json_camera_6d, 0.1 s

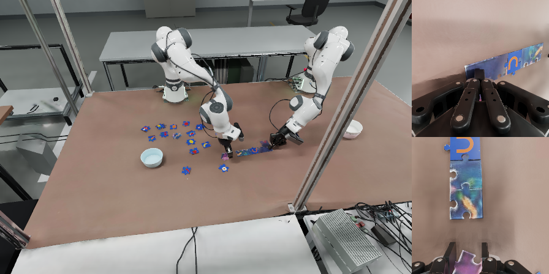R 136 98 1324, 25 68 69, 20 66 -72, 35. L 377 59 1363, -56 66 50, -82 -34 -47, 0. Camera 987, 0 -73 -68
{"right": {"position": [0.136, 0.098, 1.324], "rotation": [0.946, -0.322, -0.028, 0.203, 0.659, -0.725], "gripper": 0.035}, "left": {"position": [0.377, 0.059, 1.363], "rotation": [0.141, 0.672, -0.727, -0.816, -0.336, -0.470], "gripper": 0.000}}

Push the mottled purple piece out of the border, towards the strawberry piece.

{"right": {"position": [0.110, 0.091, 1.334], "rotation": [0.947, -0.321, -0.027, 0.206, 0.668, -0.715], "gripper": 0.034}, "left": {"position": [0.375, 0.063, 1.366], "rotation": [0.141, 0.675, -0.725, -0.815, -0.337, -0.472], "gripper": 0.000}}
